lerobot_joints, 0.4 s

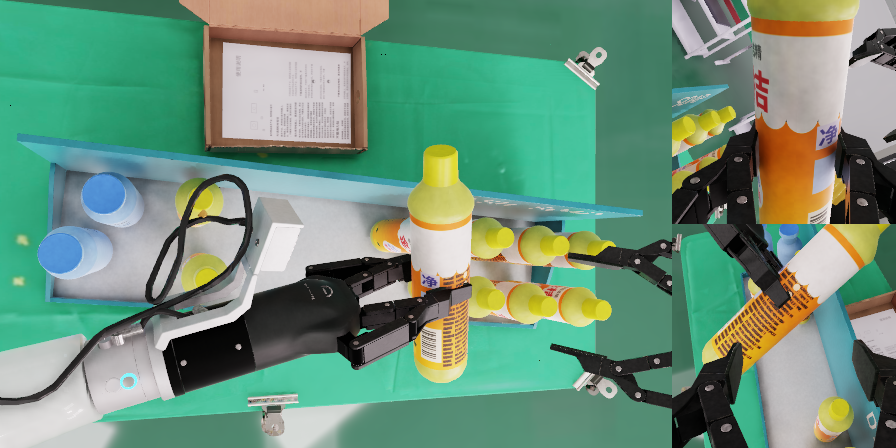R joints 146 -25 -115 74 -26 -71 14, 405 -132 473, 21 77 -60, 96 -28 -3, 72. L joints -74 51 59 -53 19 70 -35, 425 -51 412, 21 -98 0, -48 -10 87, 45. Camera 464 180 889, 2 -26 -96, -3 -96 26
{"right_j1.pos": 145.7, "right_j2.pos": -25.1, "right_j3.pos": -115.5, "right_j4.pos": 74.0, "right_j5.pos": -26.4, "right_j6.pos": -71.3, "right_j7.pos": 14.0, "right_grip.pos": 67, "left_j1.pos": -74.3, "left_j2.pos": 51.2, "left_j3.pos": 59.4, "left_j4.pos": -52.6, "left_j5.pos": 19.4, "left_j6.pos": 69.9, "left_j7.pos": -35.4, "left_grip.pos": 42}

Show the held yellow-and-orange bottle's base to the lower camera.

{"right_j1.pos": 156.6, "right_j2.pos": -34.5, "right_j3.pos": -118.8, "right_j4.pos": 77.5, "right_j5.pos": -34.3, "right_j6.pos": -71.3, "right_j7.pos": 28.2, "right_grip.pos": 67, "left_j1.pos": -76.8, "left_j2.pos": 49.7, "left_j3.pos": 67.5, "left_j4.pos": -53.1, "left_j5.pos": 12.1, "left_j6.pos": 68.0, "left_j7.pos": -69.2, "left_grip.pos": 30}
